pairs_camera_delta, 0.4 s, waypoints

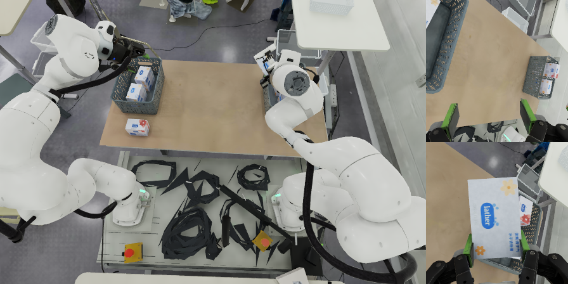R 252 -288 939, 5 -37 93, 82 -52 -25, 55. L -301 -330 947, 49 3 87, 78 -47 -42, 81. Camera 1069, 0 -42 -91

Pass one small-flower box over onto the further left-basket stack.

R: position x=-119 y=-27 z=-95 rotation rx=+16.7 ry=+8.4 rz=-20.3 grip=-40 | L: position x=+47 y=-7 z=-94 rotation rx=+10.3 ry=+6.8 rz=-18.0 grip=+1
